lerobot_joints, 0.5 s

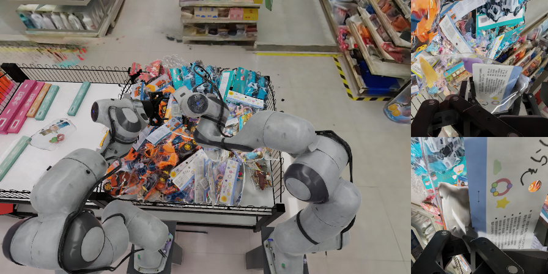R joints 8 14 38 -110 -40 150 -15, 533 185 473, 54 25 -81, -84 12 -53, 71. L joints -23 -34 25 -150 -46 148 142, 500 257 523, 55 -56 -63, 73 -5 68, 88. Camera -129 46 1343, 51 3 -86, 5 -100 -1
{"right_j1.pos": 8.4, "right_j2.pos": 13.6, "right_j3.pos": 38.1, "right_j4.pos": -109.7, "right_j5.pos": -40.2, "right_j6.pos": 150.1, "right_j7.pos": -15.2, "right_grip.pos": 81, "left_j1.pos": -22.8, "left_j2.pos": -33.6, "left_j3.pos": 25.1, "left_j4.pos": -150.0, "left_j5.pos": -46.5, "left_j6.pos": 148.0, "left_j7.pos": 142.4, "left_grip.pos": 100}

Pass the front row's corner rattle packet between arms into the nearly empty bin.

{"right_j1.pos": 8.4, "right_j2.pos": 13.6, "right_j3.pos": 38.1, "right_j4.pos": -109.7, "right_j5.pos": -40.2, "right_j6.pos": 150.1, "right_j7.pos": -15.2, "right_grip.pos": 36, "left_j1.pos": -31.6, "left_j2.pos": -26.8, "left_j3.pos": 30.3, "left_j4.pos": -147.8, "left_j5.pos": -55.2, "left_j6.pos": 151.4, "left_j7.pos": 149.6, "left_grip.pos": 100}
